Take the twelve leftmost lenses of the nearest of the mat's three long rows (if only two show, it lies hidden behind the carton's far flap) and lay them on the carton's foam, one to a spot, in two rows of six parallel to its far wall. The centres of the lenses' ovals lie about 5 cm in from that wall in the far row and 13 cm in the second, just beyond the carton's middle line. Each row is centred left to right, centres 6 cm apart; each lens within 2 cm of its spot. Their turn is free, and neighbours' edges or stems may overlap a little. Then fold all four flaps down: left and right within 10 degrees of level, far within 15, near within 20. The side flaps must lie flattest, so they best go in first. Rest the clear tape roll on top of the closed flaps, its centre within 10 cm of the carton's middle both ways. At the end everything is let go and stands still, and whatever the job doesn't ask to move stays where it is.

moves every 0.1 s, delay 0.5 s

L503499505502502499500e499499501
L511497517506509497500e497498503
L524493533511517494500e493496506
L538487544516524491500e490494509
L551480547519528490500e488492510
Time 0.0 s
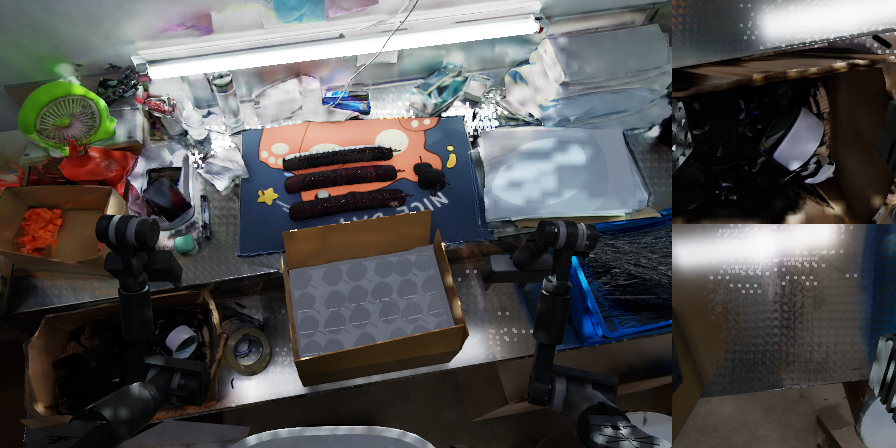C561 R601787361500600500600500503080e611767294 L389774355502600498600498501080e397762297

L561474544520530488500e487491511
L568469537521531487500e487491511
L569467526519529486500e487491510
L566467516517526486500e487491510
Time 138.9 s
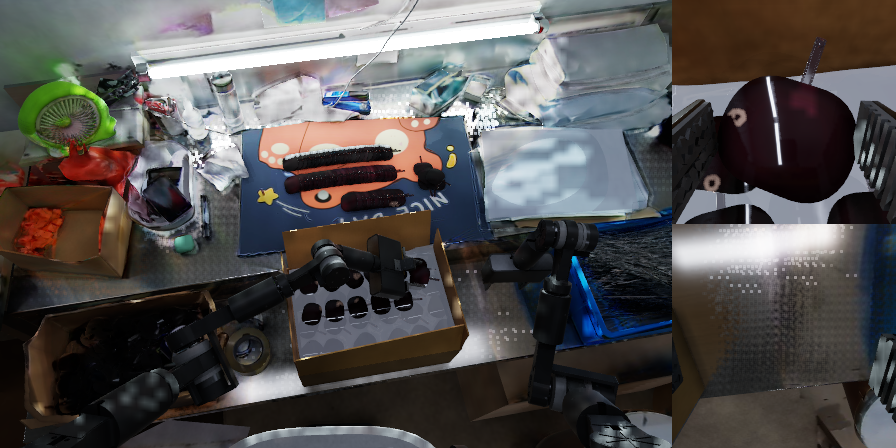C561 R601787361500600500600500503080e611767294 L550785359580560502501501400057e421748309

L500500500500500500504
L500500500500500500516
L500500500500500500515
L500500500500500500506
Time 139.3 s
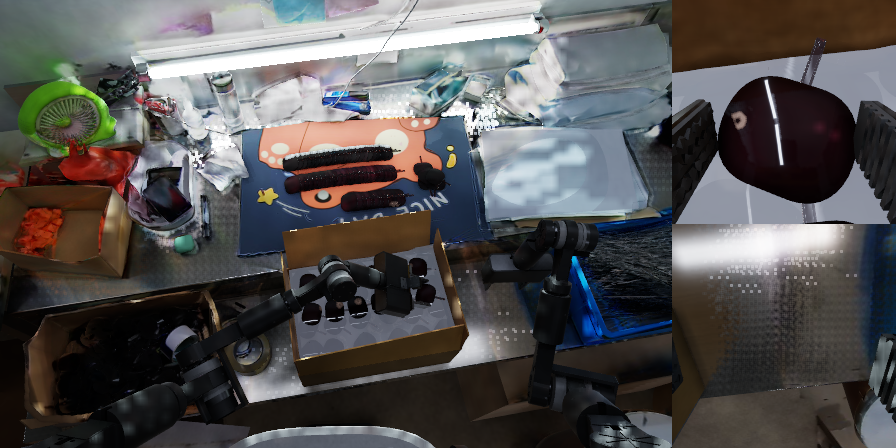C561 R601787361500600500600500503080e611767294 L552787354581559499499500400057e424753303

hold
hold
hold
hold
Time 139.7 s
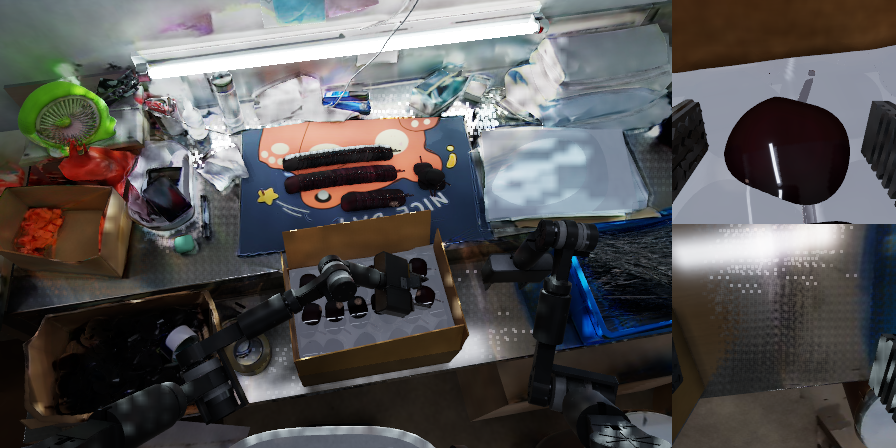C561 R601787361500600500600500503080e611767294 L552787354581559500499500400072e424753303

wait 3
L498498500e499500501
L492493500498500501500e496499503
L484486501495500503500e493497506
L476479503494500504500e489495510
L468472503493500505500e485493512
L459468503493500507500e481492514
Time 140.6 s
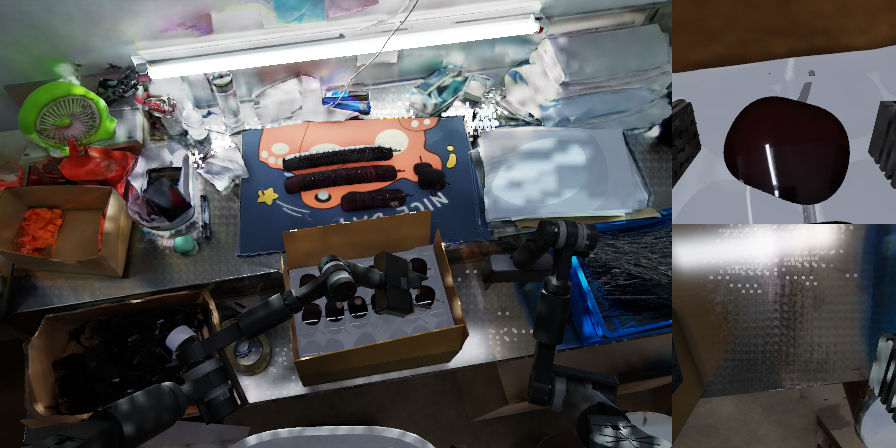C561 R601787361500600500600500503080e611767294 L552787354581559499499500400072e424753304

L452463503493500508500e479490516
L446459501493499509500e476488517
L440457500495499510500e475487517
L434457499496499512500e474486517
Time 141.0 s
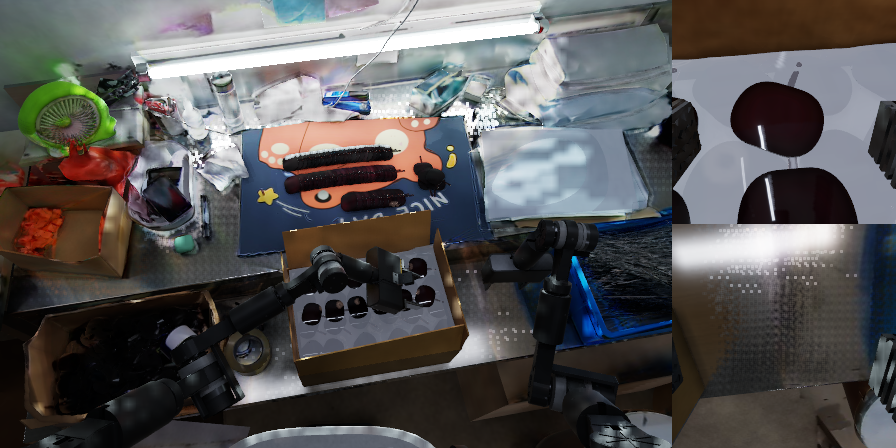C561 R601787361500600500600500503080e611767294 L543780353577563493499490401072e420751307

L431458498498498512500e474485516
L430460497500498512500e474485515
L429463496501497513500e476484514
L432466497502497513500e478484513
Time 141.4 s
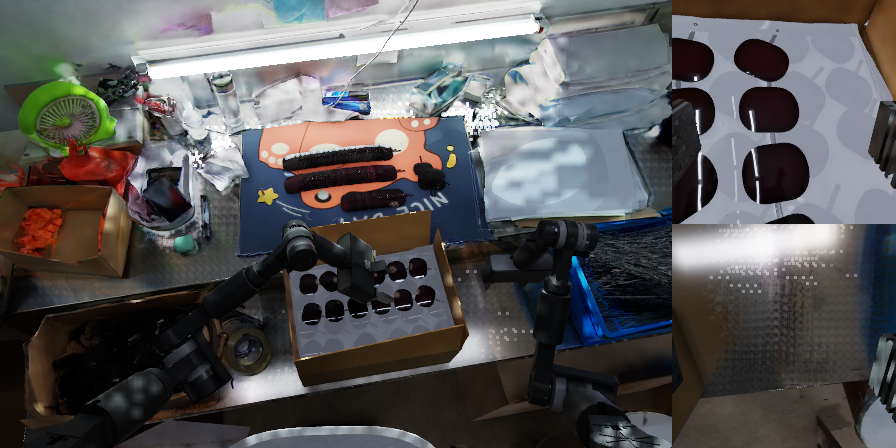C561 R601787361500600500600500503080e611767294 L520764352568572485502478402072e411747313

L438470498503497512500e479484511
L444475498504496511500e482486509
L453480498504496509500e485489506
L466485499503497506500e488492504
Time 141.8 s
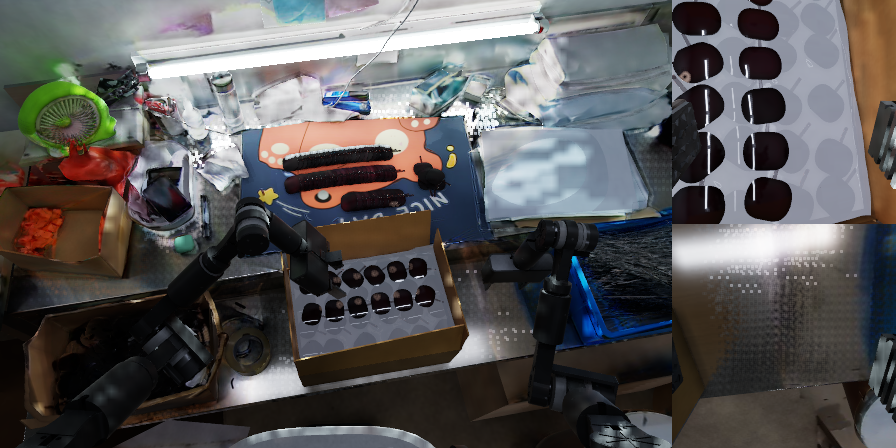C561 R601787361500600500600500503080e611767294 L491748348553583484510475404072e401741318

L480491500502499503500e493495503
L493497500e497498501
hold
hold
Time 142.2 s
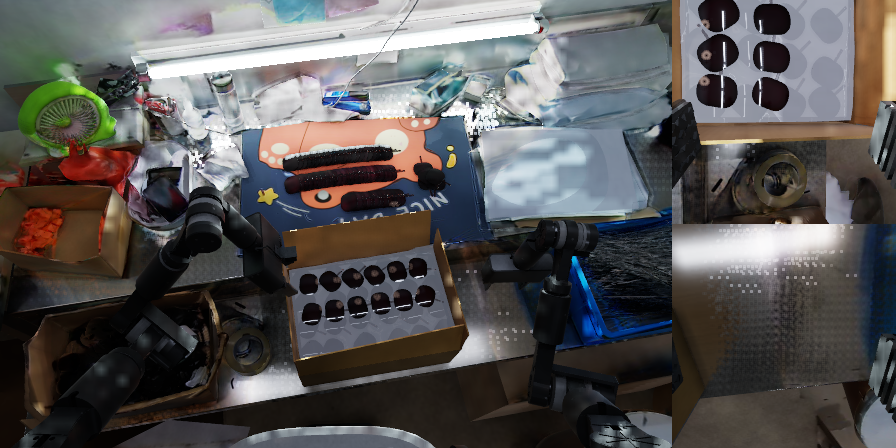C561 R601787361500600500600500503080e611767294 L467737346539592489518481404072e394736322

hold
hold
L498522497499501506500e504508495
L493568486498504520500e512526484
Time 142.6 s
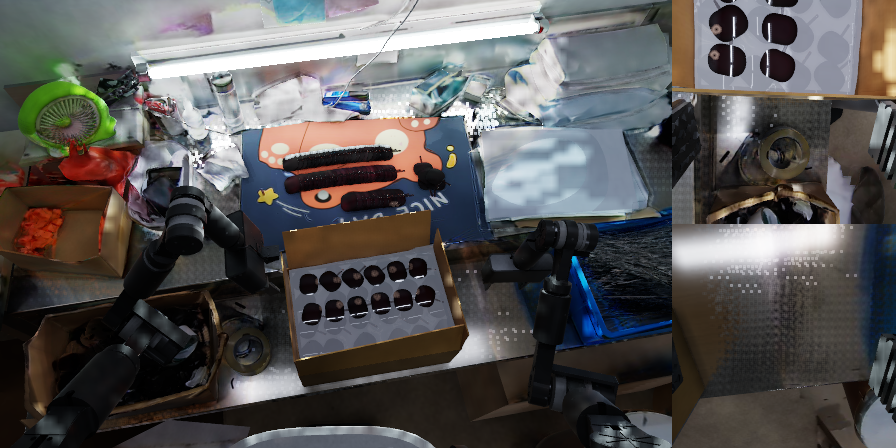C561 R601787361500600500600500503080e611767294 L462735345536593491519483403072e392735322

L490598472497508529500e518540474
L492580470497508524500e516535475
L497536482498504510500e508517487
L500509494
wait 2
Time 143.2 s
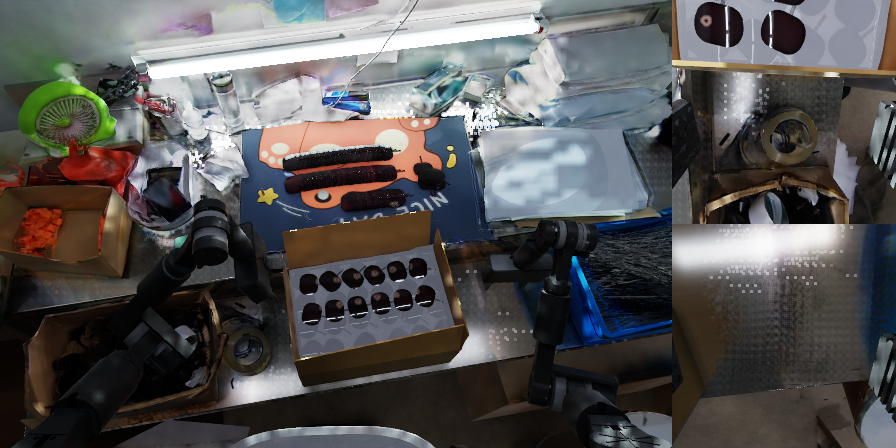C561 R601787361500600500600500503080e611767294 L459758341512599488519486403072e394741318

hold
R498498502500499500500e502498502
R492492508501496499500e509493508
R486484514503493498500e518485515
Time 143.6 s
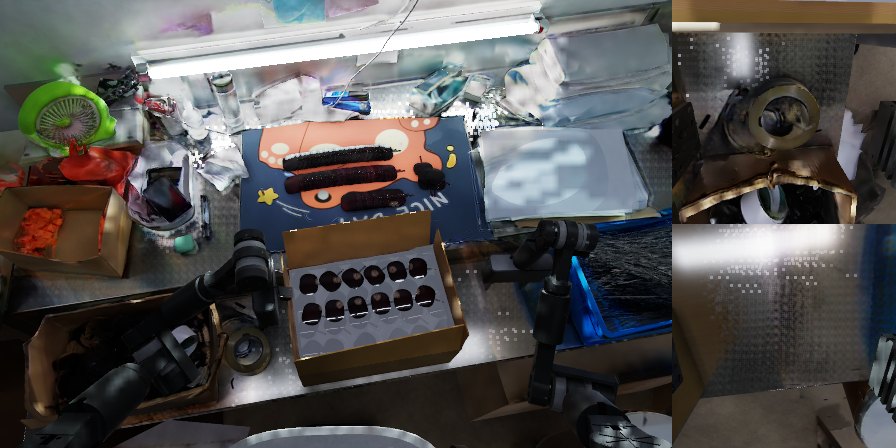C561 R601787361500600500600500503080e611767295 L458767336502599486516486402072e397747314

R483478516503490497500e526478520
R484477514502489496500e531471524
R488478509501489494500e535466524
R494481502499491493500e538462523
R502485496497493493500e538460520
R509489492495495492500e535461515
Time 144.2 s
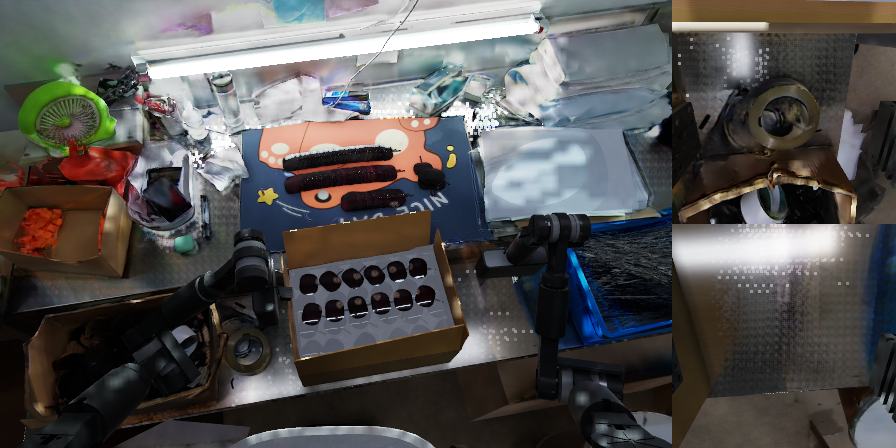C561 R595782365501600503599498512080e617761300 L458767336502599486516486402072e397747314

R514493490495497493500e530465511
R514494491496499494500e524473507
R511497494498500496500e515483504
R505498499e506493501
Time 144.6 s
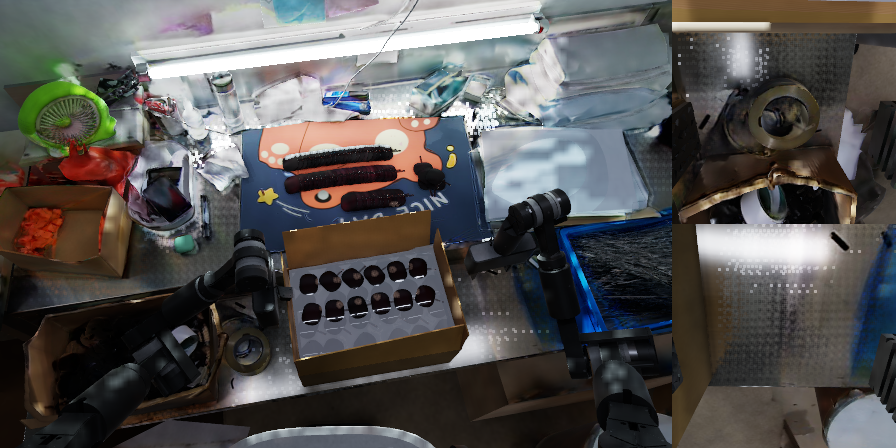C561 R590775365508600501596492525080e630748308 L458767336502599486516486402072e397747314

R502499500
hold
hold
hold
